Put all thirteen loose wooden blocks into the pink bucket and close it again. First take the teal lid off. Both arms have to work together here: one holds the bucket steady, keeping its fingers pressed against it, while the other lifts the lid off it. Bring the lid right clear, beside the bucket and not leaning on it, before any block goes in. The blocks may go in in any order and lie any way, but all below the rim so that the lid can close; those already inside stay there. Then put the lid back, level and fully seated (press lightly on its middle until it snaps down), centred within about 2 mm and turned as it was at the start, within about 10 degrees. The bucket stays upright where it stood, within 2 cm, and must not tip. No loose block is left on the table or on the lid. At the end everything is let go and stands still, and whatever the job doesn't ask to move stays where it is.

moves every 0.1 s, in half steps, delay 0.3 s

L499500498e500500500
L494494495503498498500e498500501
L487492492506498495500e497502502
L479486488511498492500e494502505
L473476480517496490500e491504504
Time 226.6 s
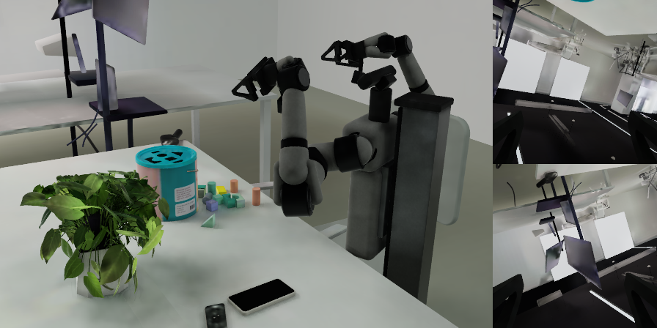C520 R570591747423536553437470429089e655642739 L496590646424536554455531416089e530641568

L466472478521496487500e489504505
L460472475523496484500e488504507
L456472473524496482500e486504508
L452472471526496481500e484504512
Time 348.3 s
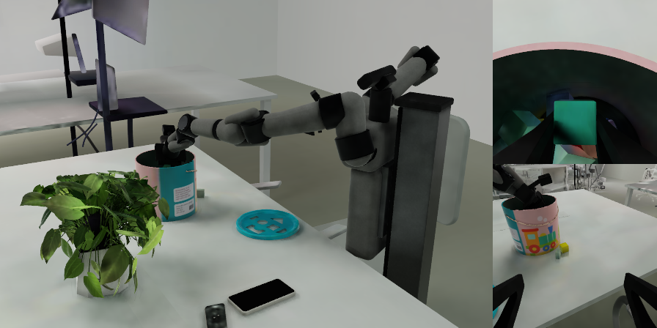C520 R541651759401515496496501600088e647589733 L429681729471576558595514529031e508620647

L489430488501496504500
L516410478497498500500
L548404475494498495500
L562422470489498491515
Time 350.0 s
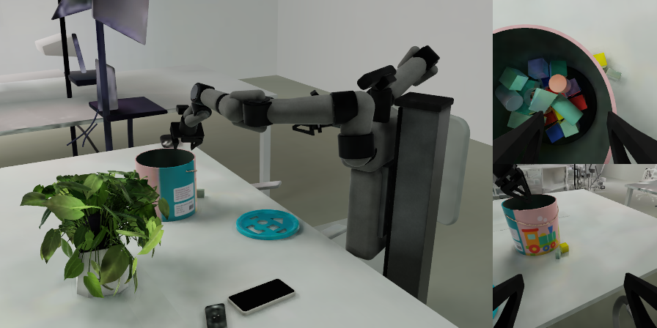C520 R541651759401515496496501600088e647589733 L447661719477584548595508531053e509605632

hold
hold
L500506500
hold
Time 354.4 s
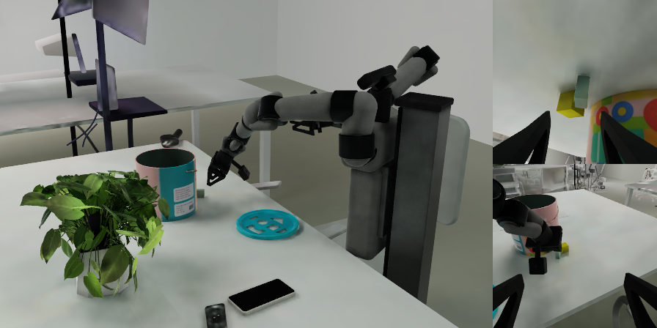C520 R541651759401515496496501600088e647589733 L467700739452586518488514402042e520612658

hold
L488516504
L478534504499498498500
L476548500
L480548503
L482540506500498500500
L484536505
L489530505
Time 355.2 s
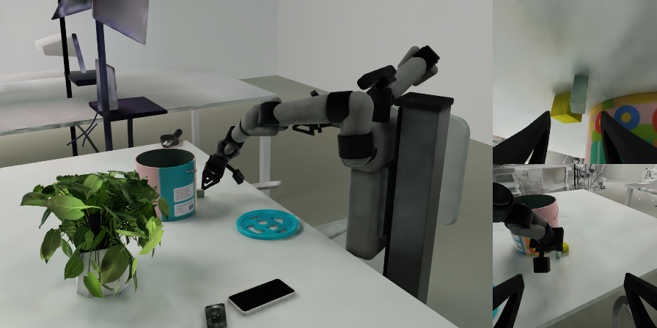C520 R541651759401515496496501600088e647589733 L461704739452586517489514402042e521617661

L490524503
L494514502
L500512500
L504508502499500498467
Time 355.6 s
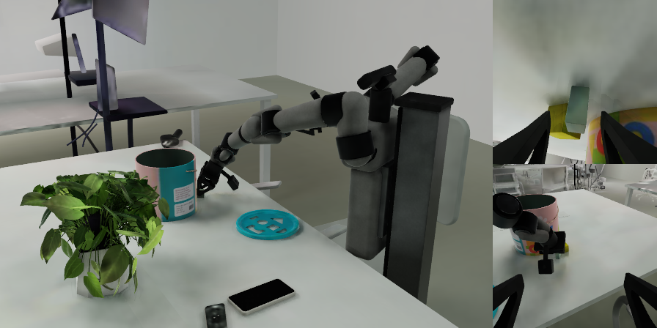C520 R541651759401515496496501600088e647589733 L457710740451586517490514401042e522624665

L503506500500498500467
L503506500500498500480
L500504497
L503506498
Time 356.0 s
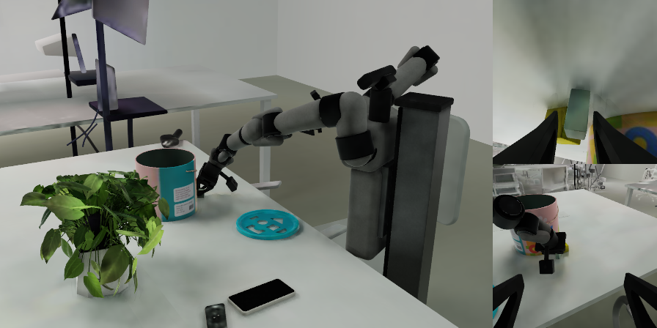C520 R541651759401515496496501600088e647589733 L456711740451586517490514401029e523626666

L500504497
L502504499500500500505
hold
hold
hold
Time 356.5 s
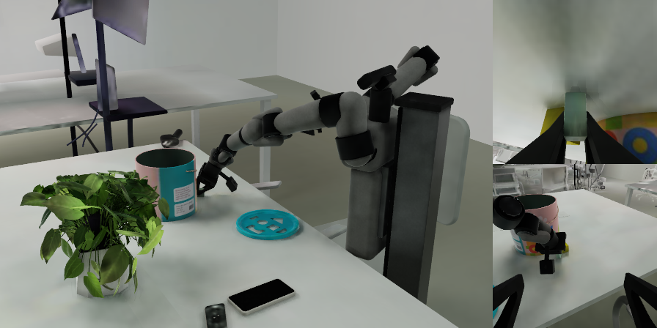C520 R541651759401515496496501600088e647589733 L456711740451586517491514401014e523626666

hold
L504468495500500500490
L509436491
L505386489502494503490
L495350486505486506490
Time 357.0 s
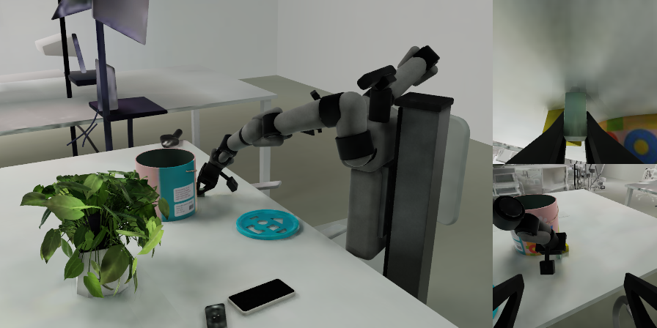C520 R541651759401515496496501600088e647589733 L457711741452586517491514401014e523624665

L497340485512472503490
L497342485521460502490
L494356482526450498490
L490362483529444499490
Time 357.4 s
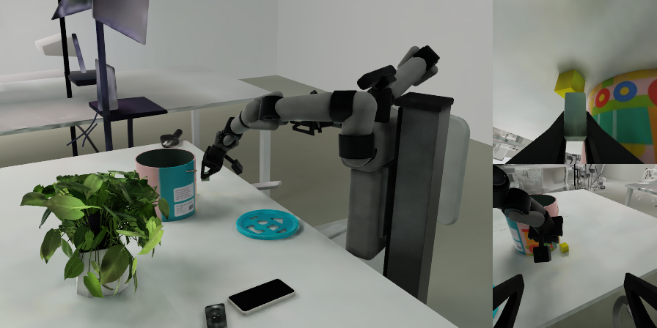C520 R541651759401515496496501600088e647589733 L461695739452586517494516401014e521612659

L469390468530440500490
L453416455532440499490
L430466435529442499490e480504475
L416498425528444497490e469522478
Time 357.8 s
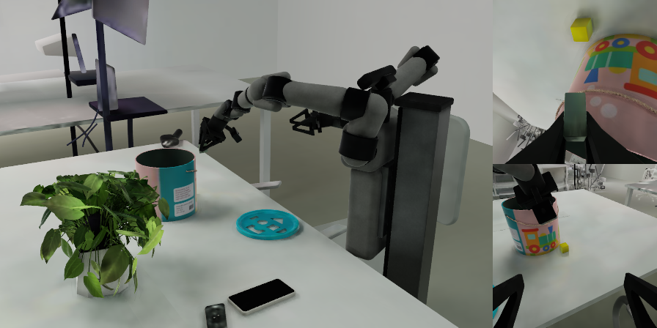C520 R541651759401515496496501600088e647589733 L459665735447584513533535412014e523596652

L407536417523452498490
L401552411519458499490
L396558418510476500490
L397564429503492500490
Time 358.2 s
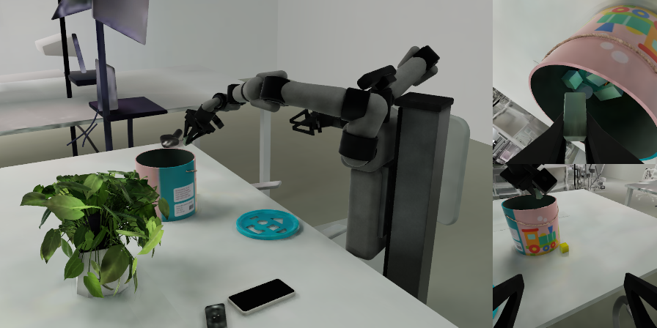C520 R541651759401515496496501600088e647589733 L446659723443582508563549440014e521596648

L419566460
L437564484
L463550510
L481542521
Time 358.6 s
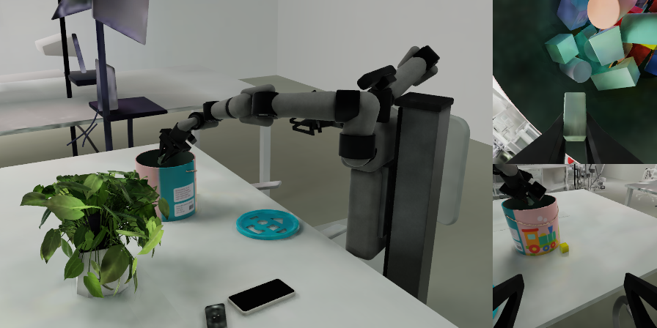C520 R541651759401515496496501600088e647589733 L426671708443582504571552453014e515606647

L492520516503502500514
L498506507501500502513
L490484493501498504510
L481474481501496504500
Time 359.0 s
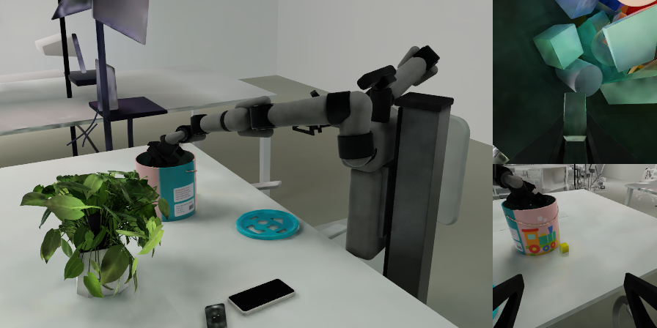C520 R541651759401515496496501600088e647589733 L418680707443582504571552453014e514614652

L486466478
L495458479
L512444489
L524434500
